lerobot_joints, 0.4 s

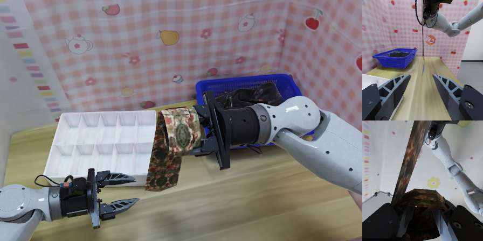R joints -52 -36 50 -105 -119 13 -53, 384 -16 406, 0 98 18, -94 6 -34, 29. L joints 39 -39 -17 -71 -60 -19 -67, 426 80 147, -1 -99 -17, -100 1 0, 49. Camera 96 47 800, 61 -17 -78, -27 -96 0
{"right_j1.pos": -52.0, "right_j2.pos": -35.7, "right_j3.pos": 50.0, "right_j4.pos": -105.2, "right_j5.pos": -119.2, "right_j6.pos": 13.0, "right_j7.pos": -53.3, "right_grip.pos": 37, "left_j1.pos": 39.5, "left_j2.pos": -39.0, "left_j3.pos": -17.2, "left_j4.pos": -70.8, "left_j5.pos": -60.1, "left_j6.pos": -18.7, "left_j7.pos": -67.0, "left_grip.pos": 62}

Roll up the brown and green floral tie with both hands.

{"right_j1.pos": -52.0, "right_j2.pos": -35.7, "right_j3.pos": 50.0, "right_j4.pos": -105.2, "right_j5.pos": -119.2, "right_j6.pos": 13.0, "right_j7.pos": -53.3, "right_grip.pos": 44, "left_j1.pos": 39.7, "left_j2.pos": -40.6, "left_j3.pos": -16.7, "left_j4.pos": -73.7, "left_j5.pos": -58.9, "left_j6.pos": -17.0, "left_j7.pos": -62.3, "left_grip.pos": 44}
